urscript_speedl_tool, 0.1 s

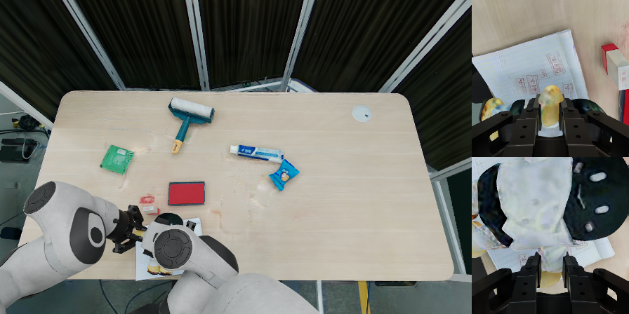R -146 829 49, -11 99 8, 32 -4 95, 20. L -271 802 76, 29 95 -12, 17 7 98, 15. Camera 905, 1 93 37, 100 -1 0

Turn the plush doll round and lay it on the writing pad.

speedl(in_tool([0.000, 0.000, 0.023, 0.00, 0.00, 0.00]), a=5) # right
rq_move(254) # right
speedl(in_tool([0.007, 0.003, 0.024, 0.00, 0.00, 0.00]), a=5) # left
rq_move(255) # left
